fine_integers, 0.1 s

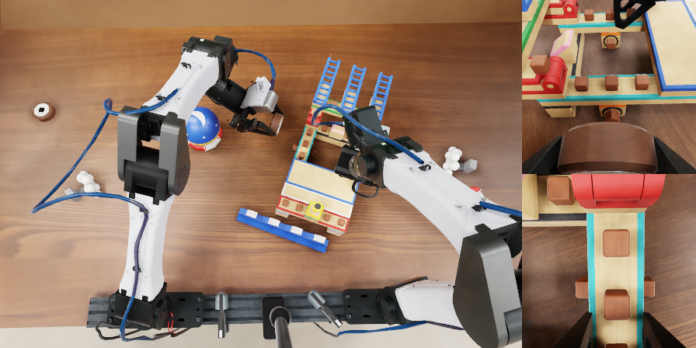R 304 -201 53, 27 -12 -96, -35 -94 1, 31. L 400 -11 98, -32 -80 -51, -93 37 0, 51. Camera 61 29 780, 30 -1 -95, -2 -100 0
30385,-20054,5333,29936,-5426,4428,3114,40035,-1097,9802,12293,-18108,6976,5085

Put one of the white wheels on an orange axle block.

30783,-20768,6817,30049,-5544,5220,0,40033,-1101,9810,12291,-18102,6979,1012
